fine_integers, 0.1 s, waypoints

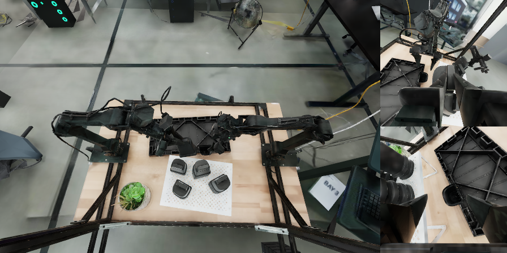R 14 -85 178, -14 61 -78, 88 -29 -38, 79. L -42 58 358, -20 -89 -42, -92 2 39, 11. Camera -257 21 941, 43 1 -90, 2 -100 0
1360,-8522,17765,-20987,-13361,-2998,7937,-4221,5794,35832,16013,-12826,5783,1106

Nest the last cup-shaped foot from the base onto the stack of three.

950,-7294,14457,-20683,-17641,-1127,7944,-8188,7161,35615,15716,-16238,6037,0
